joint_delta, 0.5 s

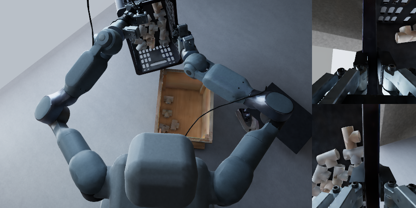R joints 17 53 -61 91 89 -9 36, 748 -45 548, 90 28 -32, 32 -95 7, 14. L joints -4 -51 20 -91 13 30 36, 759 109 679, 89 -34 -30, -38 -19 -91, 11. Camera -13 6 1585, 32 2 -95, 5 -100 -1

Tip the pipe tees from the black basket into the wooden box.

R503500501499496504501486 L499499495496499499499489
